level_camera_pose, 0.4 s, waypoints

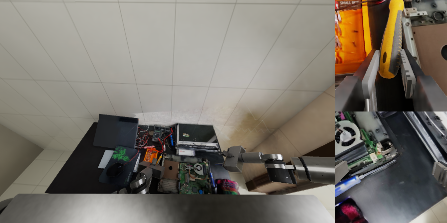R 347 718 289, -44 84 32, 59 0 81, 78. L -67 779 274, 20 81 54, 96 -5 -28, 19. Base. Camera 841, 1 70 72, 100 -1 0
R587680322456584532559500581078 L483695319520581554596495472019 B500500500

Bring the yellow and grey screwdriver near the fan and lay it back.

R587680322457584532558500581078 L484695318522582553596493471000
